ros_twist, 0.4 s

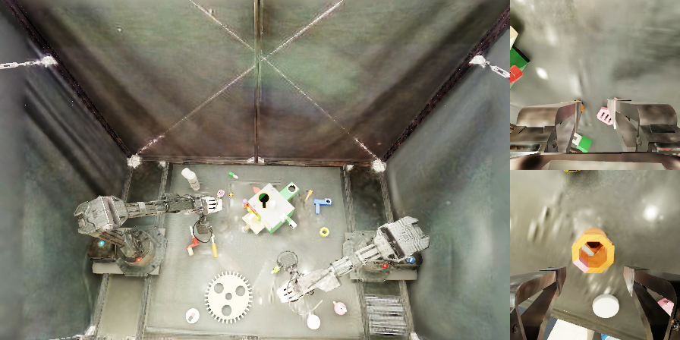R -144 -158 97, 0 -1 -100, 44 -90 1, 57. L 200 164 55, 31 -37 -88, 4 93 -37, 26. Camera -223 0 1250, 44 0 -90, 2 -100 1

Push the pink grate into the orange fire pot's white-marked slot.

right_twist: {linear: {x: 0.000, y: 0.001, z: 0.000}, angular: {x: 0.00, y: 0.00, z: 0.00}}
right_gripper: {position: 0.057}
left_twist: {linear: {x: 0.032, y: 0.039, z: -0.003}, angular: {x: 0.70, y: -0.34, z: -0.67}}
left_gripper: {position: 0.027}
